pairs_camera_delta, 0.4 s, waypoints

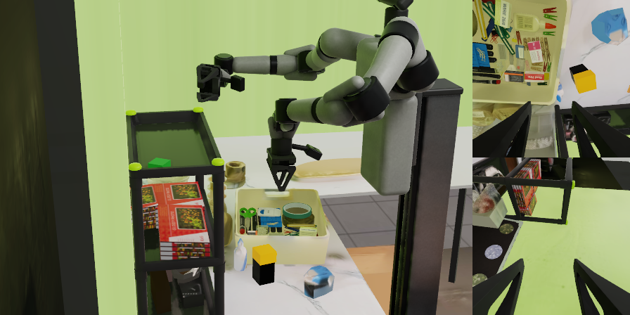R -103 -198 2138, -26 45 -86, 2 -88 -47, 58. L 120 73 1972, -1 95 30, 11 30 -95, 47. Camera 1003, 0 -94 -35

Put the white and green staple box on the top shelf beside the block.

R: position x=+0 y=+0 z=+0 grip=+1 | L: position x=+73 y=+73 z=+123 rotation rx=+3.7 ry=+14.5 rz=-1.9 grip=+1
